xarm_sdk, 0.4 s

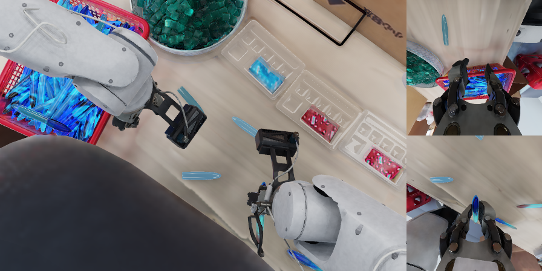R 293 -80 73, 1 22 -98, 53 -82 -18, 14. L 278 197 114, 0 0 -100, -100 -4 0, 33. Camera 193 -13 972, 14 10 -98, 60 -80 0
right.set_servo_cartesian([292.9, -79.7, 72.6, -169.3, -7.1, 31.6])
right.set_gripper_position(96)
left.set_servo_cartesian([278.4, 196.8, 113.6, 179.7, 0.1, -87.4])
left.set_gripper_position(234)

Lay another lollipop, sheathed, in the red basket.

right.set_servo_cartesian([317.7, -106.2, 153.4, -150.9, -36.5, 42.6])
right.set_gripper_position(0)
left.set_servo_cartesian([356.3, 86.9, 95.7, 179.7, -0.1, -89.1])
left.set_gripper_position(238)
